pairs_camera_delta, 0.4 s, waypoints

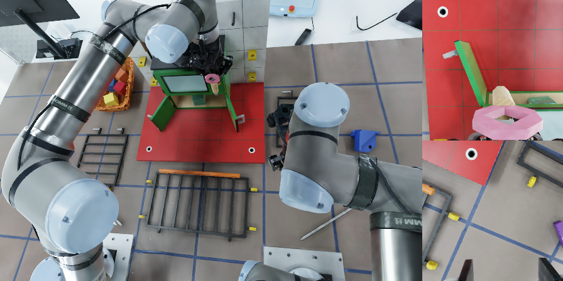R 223 61 631, 16 38 91, 92 -38 0, 64. L 11 -206 743, 15 38 91, -99 -1 17, 22. Camera 895, -16 -38 -91

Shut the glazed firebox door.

R: position x=+0 y=+0 z=+0 rotation rx=+0.1 ry=+0.0 rz=-0.1 | L: position x=+0 y=-2 z=-3 rotation rx=+0.1 ry=+0.2 rz=-0.1 grip=+16
